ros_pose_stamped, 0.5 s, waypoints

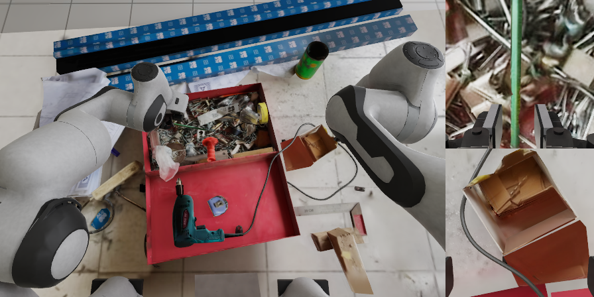R 544 -386 252, -1 0 -100, -100 2 1, 85. L 632 160 65, 0 0 -100, -98 20 0, 22. Camera 279 -41 927, 27 0 -96, 0 -100 0
right_pose: {position: {x: 0.5441, y: -0.3860, z: 0.2519}, orientation: {x: 0.699, y: -0.715, z: -0.001, w: 0.003}}
right_gripper: {position: 0.0850}
left_pose: {position: {x: 0.6320, y: 0.1600, z: 0.0654}, orientation: {x: 0.631, y: -0.776, z: 0.001, w: 0.003}}
left_gripper: {position: 0.0220}

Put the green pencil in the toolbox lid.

right_pose: {position: {x: 0.5440, y: -0.3860, z: 0.2520}, orientation: {x: 0.699, y: -0.715, z: -0.002, w: 0.004}}
left_pose: {position: {x: 0.6344, y: 0.1601, z: 0.0418}, orientation: {x: 0.622, y: -0.783, z: -0.002, w: 0.004}}
left_gripper: {position: 0.0223}
